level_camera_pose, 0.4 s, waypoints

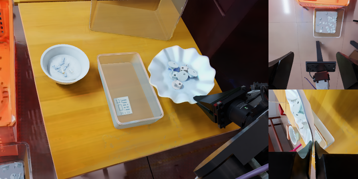R 354 567 376, -33 54 77, 46 81 -36, 5. L -340 394 178, -14 88 45, 95 0 31, 87. Camera 704, 24 81 53, 96 -29 0
R589642344467554577546581464005 L415599294486588545595500531087

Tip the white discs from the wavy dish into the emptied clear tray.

R584638344479566572572560465000
